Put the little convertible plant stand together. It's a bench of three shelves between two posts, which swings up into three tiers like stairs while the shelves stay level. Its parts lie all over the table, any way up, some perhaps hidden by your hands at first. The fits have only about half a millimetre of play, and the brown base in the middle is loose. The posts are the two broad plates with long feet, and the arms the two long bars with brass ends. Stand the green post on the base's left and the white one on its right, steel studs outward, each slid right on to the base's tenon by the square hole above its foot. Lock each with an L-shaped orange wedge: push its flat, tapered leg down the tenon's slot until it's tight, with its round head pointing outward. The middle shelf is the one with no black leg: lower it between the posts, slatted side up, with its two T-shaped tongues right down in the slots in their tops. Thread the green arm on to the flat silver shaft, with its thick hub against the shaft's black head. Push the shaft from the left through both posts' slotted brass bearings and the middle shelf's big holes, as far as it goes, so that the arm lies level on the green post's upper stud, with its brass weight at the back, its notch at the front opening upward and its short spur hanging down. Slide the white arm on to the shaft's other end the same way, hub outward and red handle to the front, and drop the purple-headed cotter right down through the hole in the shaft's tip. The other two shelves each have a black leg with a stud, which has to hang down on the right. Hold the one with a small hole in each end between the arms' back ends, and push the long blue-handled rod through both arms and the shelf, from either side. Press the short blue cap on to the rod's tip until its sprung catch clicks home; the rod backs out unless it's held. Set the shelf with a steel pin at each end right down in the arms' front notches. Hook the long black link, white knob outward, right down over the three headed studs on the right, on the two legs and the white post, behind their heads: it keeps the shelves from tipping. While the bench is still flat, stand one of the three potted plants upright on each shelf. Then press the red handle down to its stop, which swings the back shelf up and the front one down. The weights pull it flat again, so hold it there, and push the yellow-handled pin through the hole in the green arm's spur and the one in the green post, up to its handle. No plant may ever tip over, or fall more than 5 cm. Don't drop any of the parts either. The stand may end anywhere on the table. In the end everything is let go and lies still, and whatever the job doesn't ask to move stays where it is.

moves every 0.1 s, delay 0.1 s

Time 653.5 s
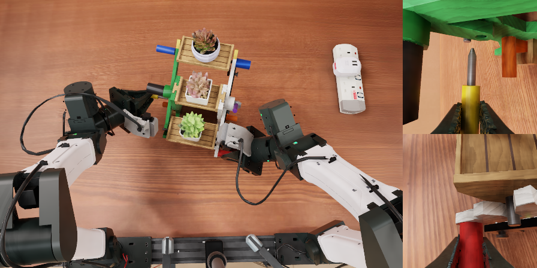C573 R509706301429570507520510598017 L464695336566544562489586450013

R505508508510502495500
R505507508509501495500
R505506507508501496500
R504506507508501496500
R504505506507501497500
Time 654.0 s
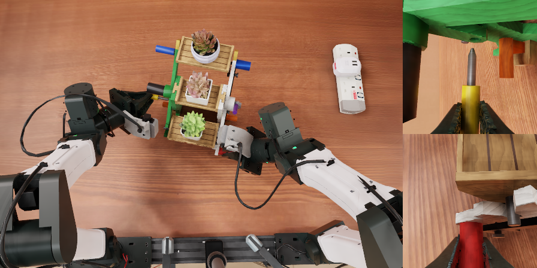C573 R509708303431571514521501598017 L464695336566544562489586450013

R503504505505501497500
R503503504504501497500
R503502503503501497500
R502502503503501498500
R502502503503501498500
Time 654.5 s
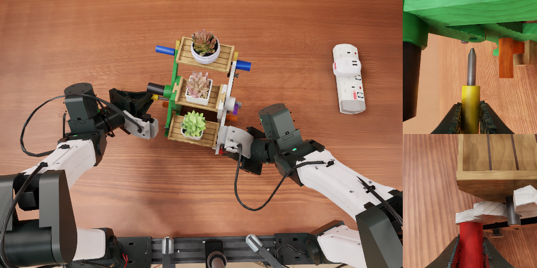C573 R510709304432572516521498598017 L464695336566544562489586450013

R502502503503501498500
R502501502
hold
hold
hold
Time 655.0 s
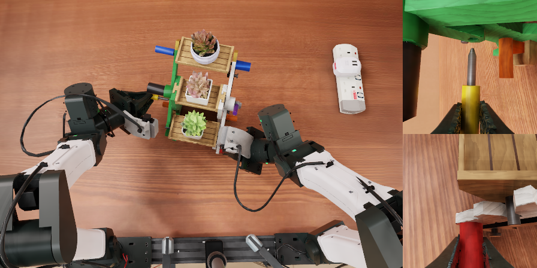C573 R510709304433572517521496598017 L464696336566544562489586450013

L503500500
L507501500500499502490
L509501500
L505500501
hold
hold
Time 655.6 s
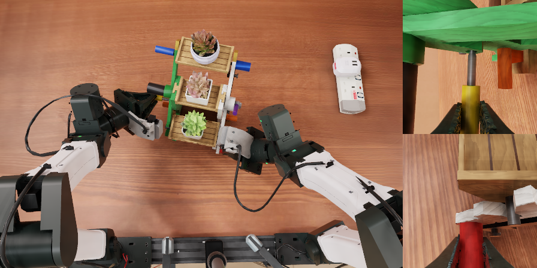C573 R510709304433572517521496598017 L466696335565545562488586450013

hold
hold
hold
hold
hold
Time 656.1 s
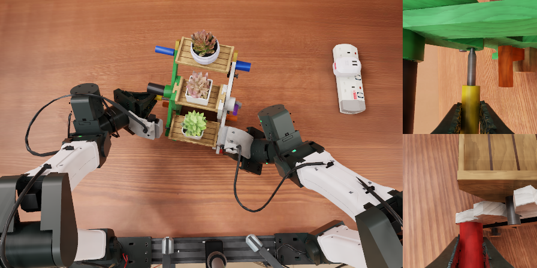C573 R510709304433572517521496598017 L466696336564545562488586450013

L503500499
L506500497500501500490
L508500496500502499490
L507500497
L508500497499502499490
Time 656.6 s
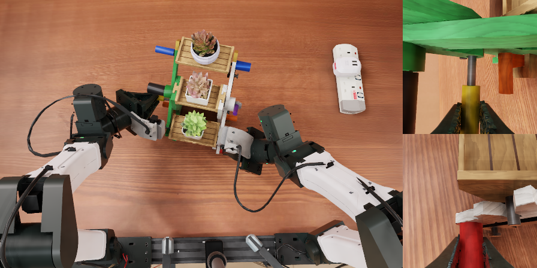C573 R510709304433572517521496598017 L468695335565544562488586451013

L509499496499503499490
L509499496499503498490
L510499495499503498490
L511498494499504497490
L511498493500504497490
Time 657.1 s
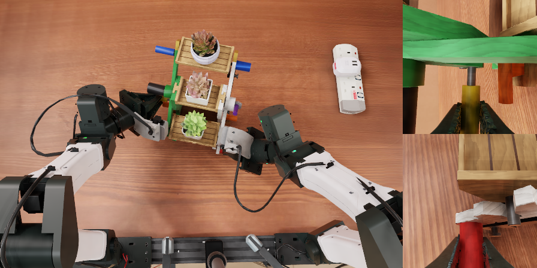C573 R510709304433572518521496598017 L470695334565544562488586450013

L514498493500505497490
L517498492499505498490
L519498492499506497490
L521498491499507497490
L522499490499507497490
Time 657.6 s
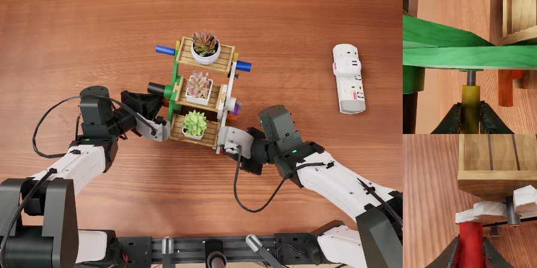C573 R510709304433572518522496598017 L473695334565545562488586451013

L517499492499506497490
L514499492499505497490
L512499493499505497490
L509499494499504498490
L507500496499503498490
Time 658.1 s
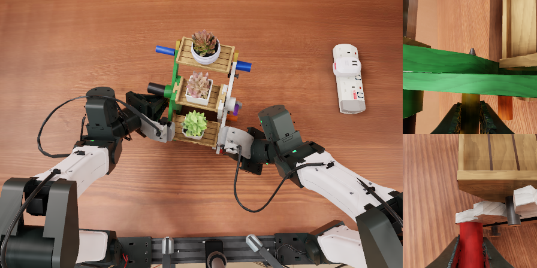C573 R510709304433572518522496598017 L473695334565544562488586451013

L506500497500503499490
L504501498500501499490
L501501500500500500490
L501501500
hold
hold
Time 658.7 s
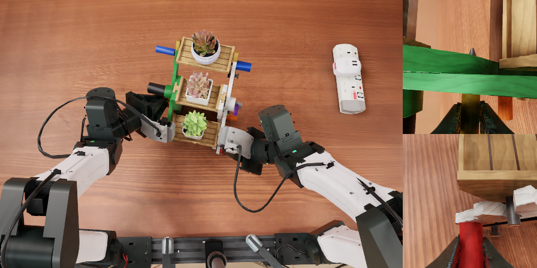C573 R510709304433572518522496598017 L473695334564544563489586451013

hold
hold
L501501501
hold
L500501501499501501490
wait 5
R499499500500499500516 L500500501501501501518
R500500500500499500516 L500500501501501501518
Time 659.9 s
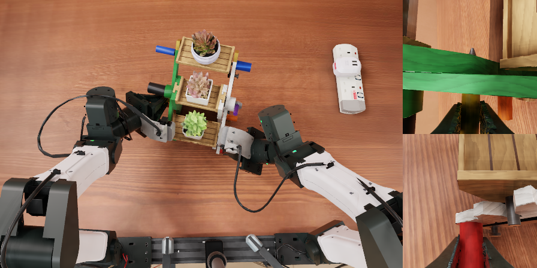C573 R510709304433572518521495598023 L473696334564545562488586450016

R499500500500500500509 L500500501501500501514
L499499503
L499499503
L499499503
R500496502499501502500 L497501500500499499500
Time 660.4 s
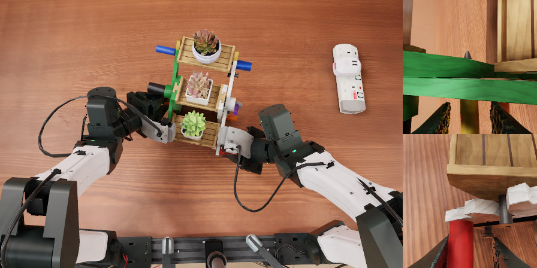C573 R510709304434572518521494598032 L474696333565546561487586450030

R500492505501501503500 L495503497499499499500
R503484504 L489499490497498498500
R506478502 L484495483496499498500
R507465498502500503500 L478486474495497495500
R506456496503500503500 L477479468495497492500
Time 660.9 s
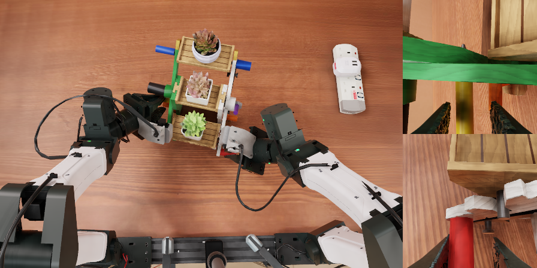C573 R513703303434573517522497597032 L469694329563548561491583445030

R503456496504499503500 L482481468495497491500
R494460493503499503500 L488481474494497489500
R487464489501499503500 L492483478492496488500
R482462486 L493482480491495487500
R485459492500503505500 L494482481490494486500
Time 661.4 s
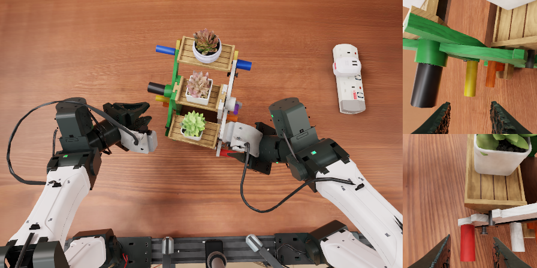C573 R510688300433571519520493598032 L464687322564546561501579439030

R492457501499506507500 L494482482489493485500
R497462505498507507500 L495483485489494486500
R508472513498508508500 L495482486490494486500
R519480520499509510500 L495479488491493486500
R526485523499508511500 L495477488492493486500
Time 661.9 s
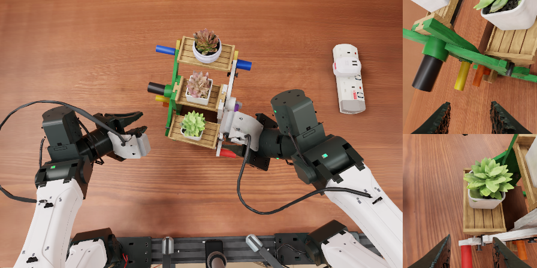C573 R512675305430566527531494595032 L461683315566547559517567428030

R529487517499506512500 L495477488491493485500
R532488511500505513500 L495477487490493485500
R529490506500503512500 L495478488491493486500
R529488493501502512500 L495477489492493486500
R529488482501501512500 L495478488491493486500
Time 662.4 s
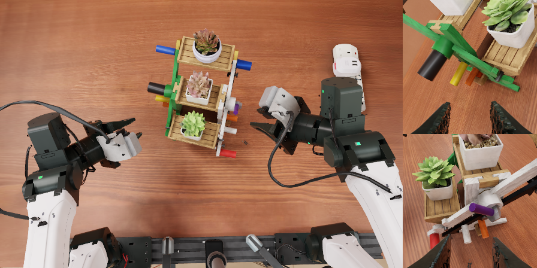C573 R527671313427557538546500589032 L459678309567546559534552421030

R527487478503501511500 L495479488491494487500
R523486474505500510500 L495478487492493486500
R520484472506500509500 L495477487492493486500
R516484474507499508500 L496478488493494487500
R511486479507498507500 L495476487492493486500
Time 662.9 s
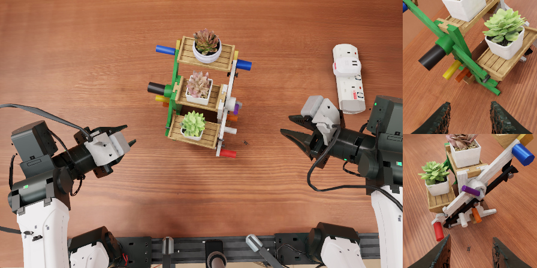C573 R541664304426548547554501584032 L457673303568545558548532418030

R507487484507498506500 L495476485491492485500
R502488490508497505500 L496478489494494488500
R498491494507496503500 L497479491496495489500
R495496495504496503500 L497481492496495490500
R496500496501497503500 L497482492497495491500
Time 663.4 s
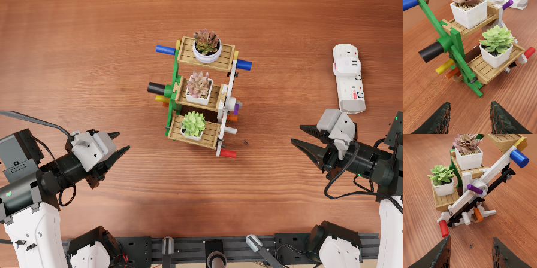C573 R543662301424543549554499584032 L455668298569544557559512420030

R496502496500498503500 L497483494499496492500
R496502496499498503500 L498486496500497494500
R496502496499498503500 L499486496501498494500
R497502496499499503500 L499485495501498494500
R497502497499499503500 L498485496501497494500
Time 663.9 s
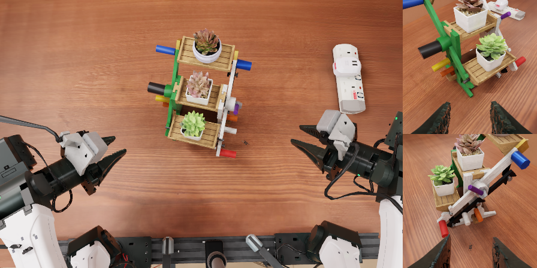C573 R543661301424543549553498584032 L454664295569543558563502423030

R497503496499499503500 L499488498502498496500
R497503497498499504500 L501492499502500498500
R497503497498499503500 L501494500
R497503497498499503500 L501494500
R498503498 L501495500
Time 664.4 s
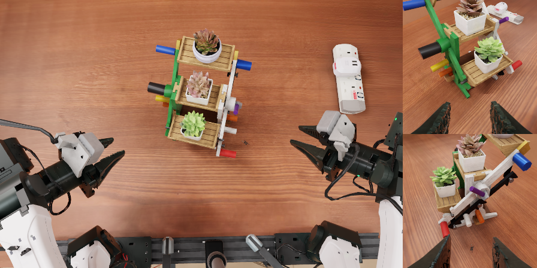C573 R542661300423542548553499585032 L454663294570542558564501423030

R499502499 L501494500
L500494500
L500495500
L501495500
L500496500
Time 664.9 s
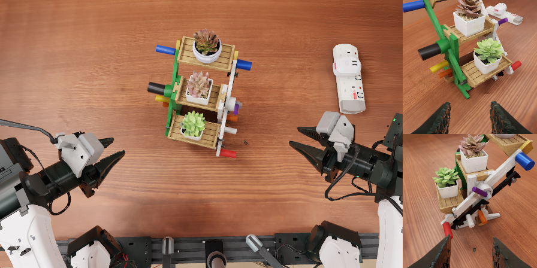C573 R542662300422541548552500585032 L454663294570541558563501423030

L500497500
hold
hold
hold
hold
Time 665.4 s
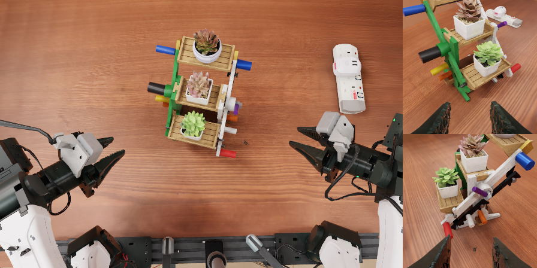C573 R542662300422541548552500585032 L454662294570540559564501423030

R498501506502498499495 L501501506497501500470
R495500513503495499495 L502503512495502499470
R493501525506492499490 L503504525490502497491
R491503534507491499490 L504506534484502495500
R492501531507492499490 L503507531482500495500
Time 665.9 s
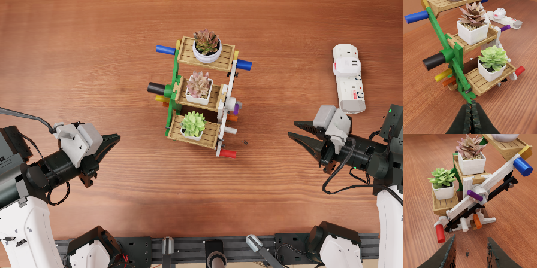C573 R540664309419540544546494589017 L455661303574541554560497420000

R490500530507492499491 L503508532481498495500
R490498534510491498493 L505508535482499496500
R489496538511490498495 L506506539483499496500
R489495541512490498495 L506509540482499496500
R487495542514489498500 L506510540481499497500
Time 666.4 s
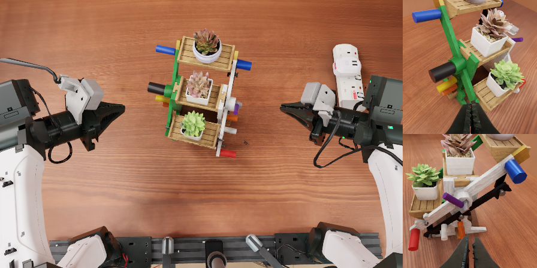C573 R537669321416538538537489592000 L456662317578544545558479421000

R487495540514489498500 L506510540482500497500
R483497539513490497500 L507510540483500497500
R479497539514491497500 L508511539483501497500
R478498537513492497500 L508510536484501498500
R478498530509494498500 L509510538485501497500
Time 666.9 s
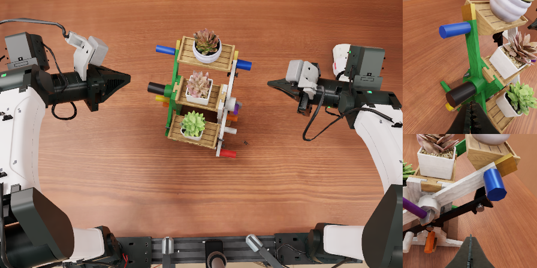C573 R531672336412535531524477594000 L458663335582547534554459426000

R479496525508496498500 L510510539485502497500
R484493519506498498500 L509510530488502497500
R493488513505500498500 L513511526489502497500
R499485511506501499500 L516508522489502497500
R501483509507501499500 L519507522490502497500
